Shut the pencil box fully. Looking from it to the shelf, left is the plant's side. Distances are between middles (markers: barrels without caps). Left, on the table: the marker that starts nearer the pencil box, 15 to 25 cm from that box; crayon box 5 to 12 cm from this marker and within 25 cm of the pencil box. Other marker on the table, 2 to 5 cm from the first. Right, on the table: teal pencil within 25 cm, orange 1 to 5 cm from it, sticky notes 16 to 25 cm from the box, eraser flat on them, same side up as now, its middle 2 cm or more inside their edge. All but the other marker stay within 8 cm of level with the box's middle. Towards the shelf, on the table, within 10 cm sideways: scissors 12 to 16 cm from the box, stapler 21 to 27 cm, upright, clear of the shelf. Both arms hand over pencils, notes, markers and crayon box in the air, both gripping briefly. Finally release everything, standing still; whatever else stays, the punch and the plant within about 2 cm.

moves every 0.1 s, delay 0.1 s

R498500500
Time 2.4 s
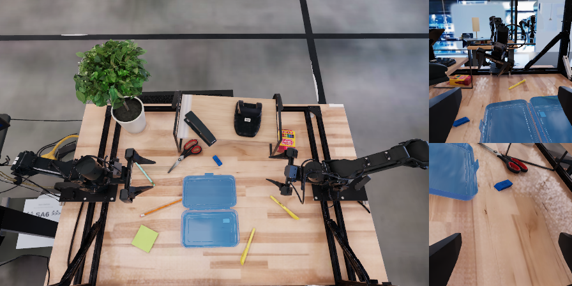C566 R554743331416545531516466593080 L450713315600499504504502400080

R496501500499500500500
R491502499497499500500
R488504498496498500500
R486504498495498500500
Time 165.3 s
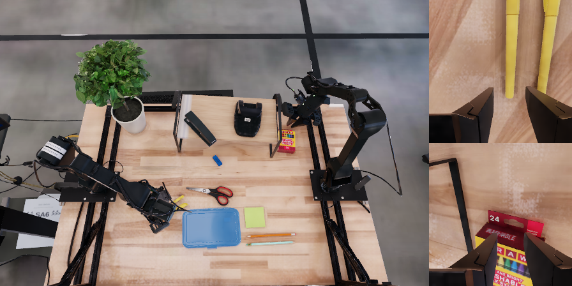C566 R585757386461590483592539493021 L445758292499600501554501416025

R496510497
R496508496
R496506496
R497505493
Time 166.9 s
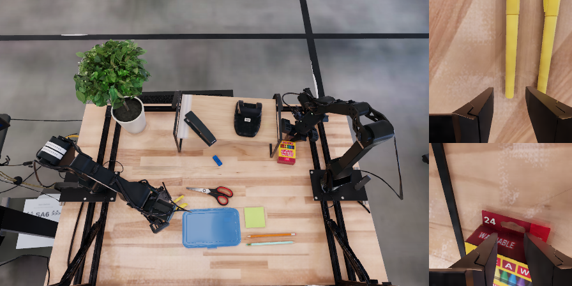C566 R582762369461590483592538493021 L445758292499600501554501416025

R500500494
R500499495
R501498498
R503493501
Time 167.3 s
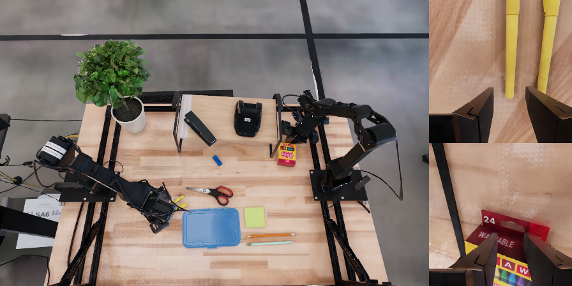C566 R582762368461590483592539493021 L445758292499600501554501416025

R505489503
R506487503
R504491502
R503492500
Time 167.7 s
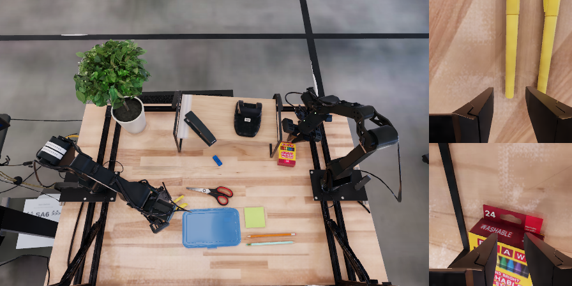C566 R584758368461590483592538492021 L445758292499600501554501416025

R503491498
R503492494502500498500
R503494491503501498500
R503497488504501497500
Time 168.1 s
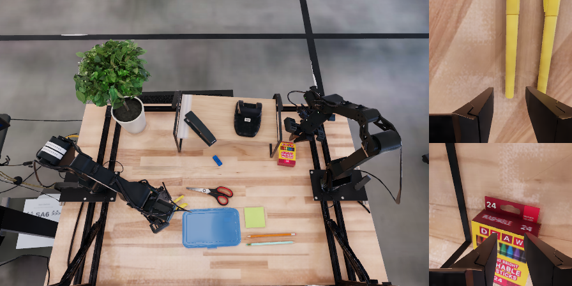C566 R585755367462591484592538493021 L445758292499600501554501416025

R502498487504501497500
R503499485504501497500
R503498486505501497500
R502498485505501497500
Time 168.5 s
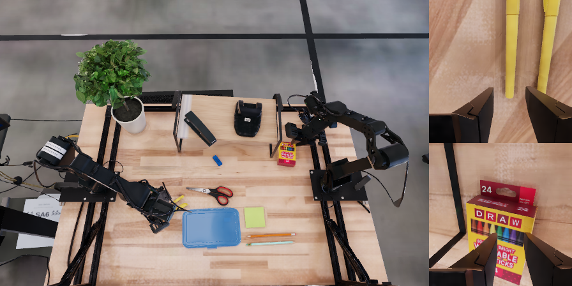C566 R586754361465593490594534494021 L445758292499600501554501416025

R502498486504502497500
R502498486504502497500
R502498489504501498500
R502500493
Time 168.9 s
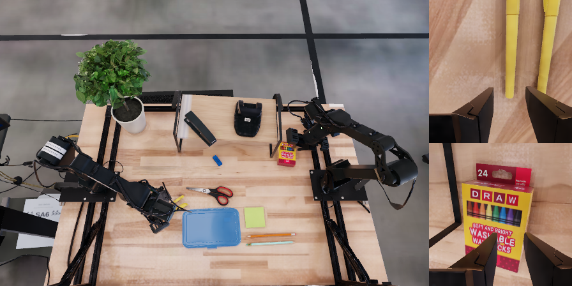C566 R587753356469595497595531494021 L445758292499600501554501416025

R501501496501501499500
R500500492503501497540
R501500488505501496540
R500500487507502495540
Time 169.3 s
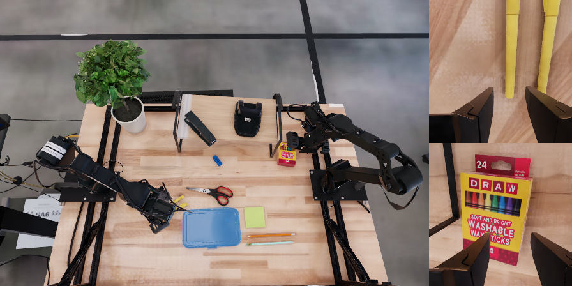C566 R587752353471596501596529495042 L445758292499600501554501416025

R498501488509502494528
R496500489509502494516
R499500493506502496506
R497500495506502497500
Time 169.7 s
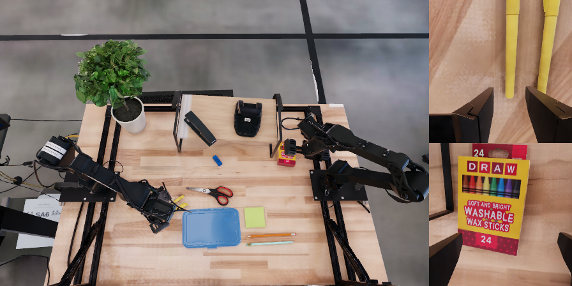C566 R587752349479597512597522495079 L445758292499600501554501416025

R496500494507502496500
R495500494508502495500
R495500496508502495500
R495500497507501495500
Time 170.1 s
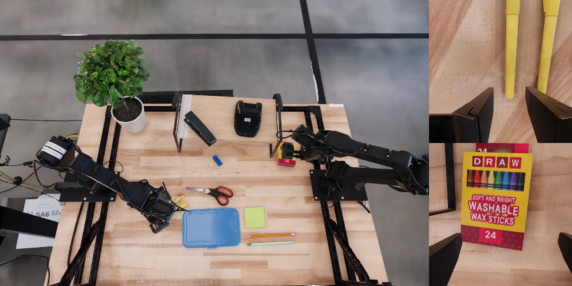C566 R585752346484596522598517496079 L445758292499600501554501416025

R495499498507502496500
R495499498506502496500
R497500497504501497500
R497500498504501497500
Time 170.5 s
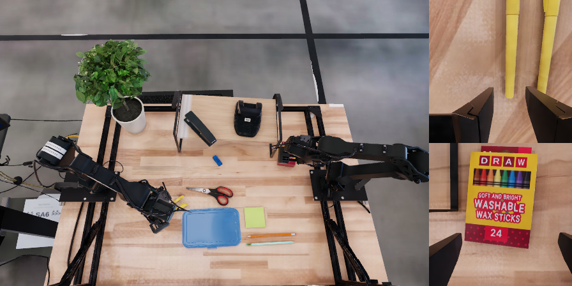C566 R583751345490595531599512495079 L445758292499600501554501416025

R497500498505501497500
R497499498505501497500
R497499498505502497500
R498500498505502497500
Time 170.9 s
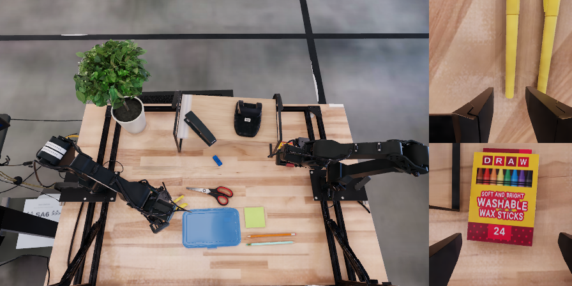C566 R582751344495593537600507495079 L445758292499600501554501416025

R497499498505501497500
R498499497504501497500
R498500497504501497500
R499500497505501497500
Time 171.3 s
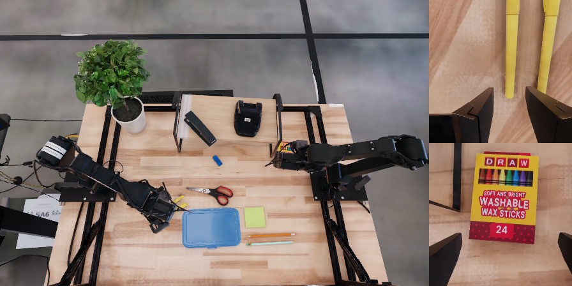C566 R581751343500590543600504493079 L445758292499600501554501416025

R499500497505501497500
R499500498503501498500
R499500499502501499500
R500500498502501498500
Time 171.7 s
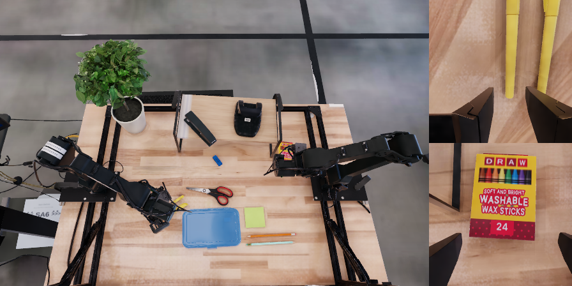C566 R580751342502588547600501492079 L445758292499600501554501416025

hold
hold
hold
hold
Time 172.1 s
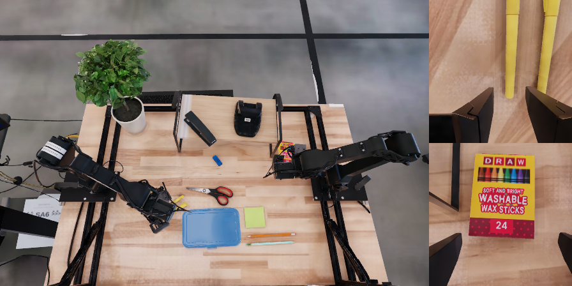C566 R580751342504587549600500491079 L445758292499600501554501416025

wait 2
R499501501 L502499500
R499502503500501501500 L504497501500501499500
R498506506501502500500 L509495502501503496500
R498510508501502500500 L512494504502504494500
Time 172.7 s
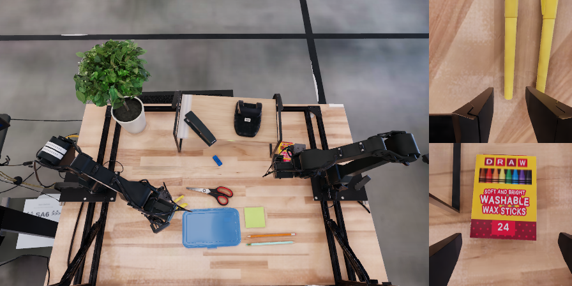C566 R580752343504587549600501490079 L446758293500600501553501415025

R498511508500502500500 L514493504502504493500
R499511508500503500500 L514492504502504494500
R498510507 L512493504502503495500
R500510507 L513493504502503495500
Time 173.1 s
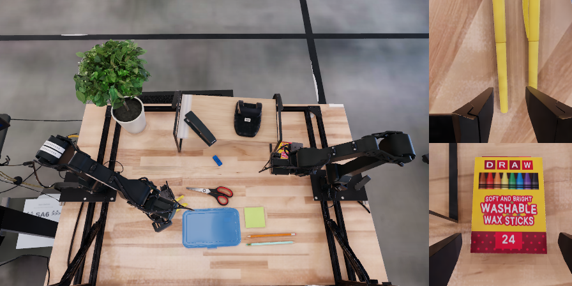C566 R579756346506587549599501486079 L452755294509600504548499412025

R501510506 L513493504502503494500
R502511506 L515493504501504493500
R502511507 L514493504501504494500
R501509505 L513493504502504494500
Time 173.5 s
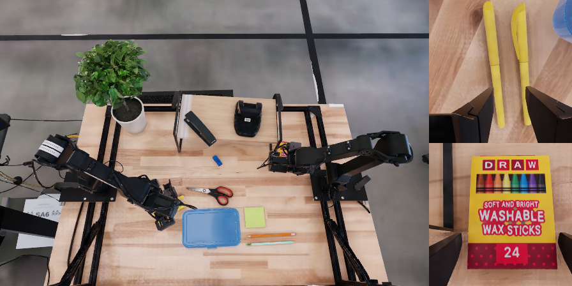C566 R579760349506587549599501486079 L457752296517598505543497410025

R501507503 L513493504502504494500
R501504502 L514492504502504493500
L514492505502504494500
L514492504502504494500
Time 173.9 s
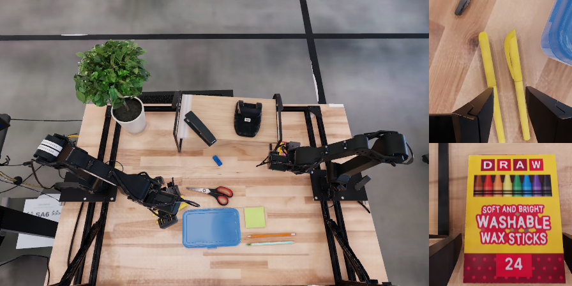C566 R579762350506587549599501486079 L461750297524597506539496408025

R500500500500500500474 L514492504502504494540
R501501500500500500474 L514493504502503493540
R500500500500500500483 L514492504502503493540
R501500500500500500490 L514493505502504494523
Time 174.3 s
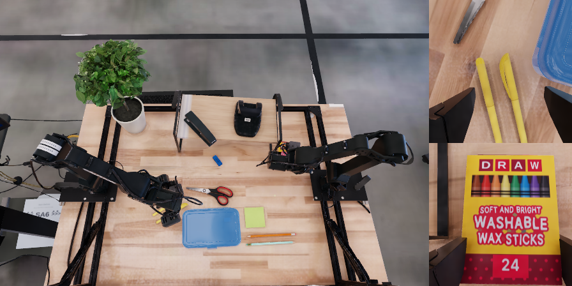C566 R579762350506587549599501486064 L466747299532594507534495406063

R500500500500500501490 L514493504502504494511
R500500499500500500490 L514493504502504494500
R500498500 L513493504502504494500
R500496500 L514493504502504494500
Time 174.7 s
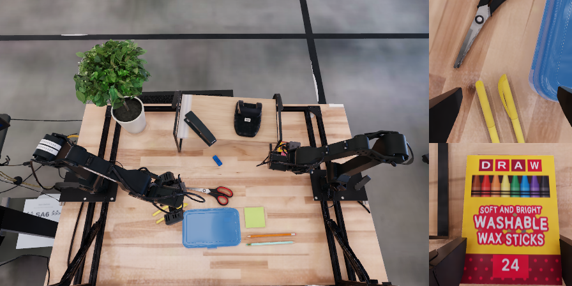C566 R579762350506587549599501487064 L471745300540591507528495404079

R499493499 L514493504502504493500
R500490497 L514492504502504493500
R500490493 L513493505502503494500
R500492489 L513494505502503494500
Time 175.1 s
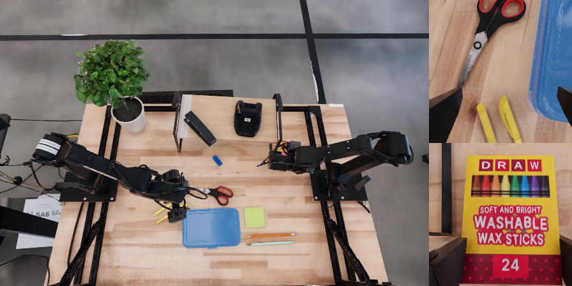C566 R579760349506587549599500487064 L477743302548587507522496403079

R499493488 L514493504502504494500
R499492488 L514493504502504494500
R499492488 L513493504502504494500
R499493488500499501490 L513493504502504494500
